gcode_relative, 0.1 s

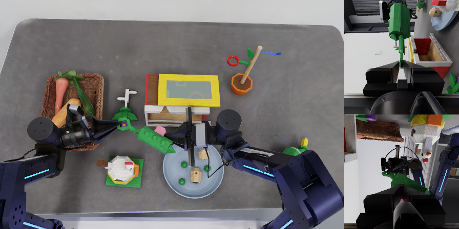R 270 8 162, -3 100 -6, -100 -4 -9, 0. L 302 140 173, 28 -96 -1, 0 1 -100, 6. Camera 11 10 865, 43 -3 -90, 0 -100 4

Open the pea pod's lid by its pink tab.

T1 G91 G1 X0.2 Y-0.2 Z5.4 A-1.6 B-2.6 C0.1 S0.0
T2 G91 G1 X0.0 Y0.0 Z0.0 A0.0 B0.0 C0.0 S0.0
